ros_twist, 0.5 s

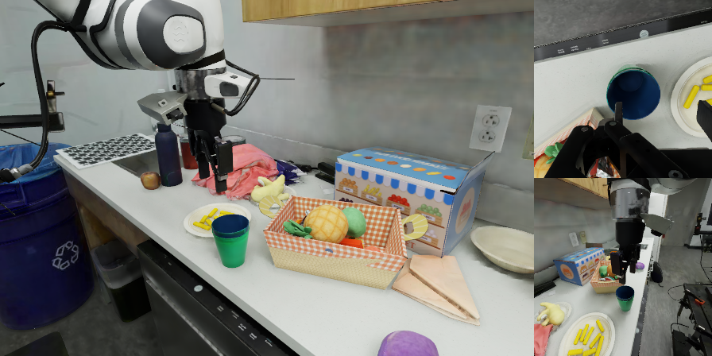R 496 140 190, 2 4 -100, 15 99 4, 72. Camera 189 -360 432, 62 68 -38, 73 -68 -3

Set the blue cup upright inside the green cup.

twist: {linear: {x: 0.000, y: -0.002, z: 0.000}, angular: {x: 0.00, y: 0.00, z: 0.00}}
gripper: {position: 0.088}
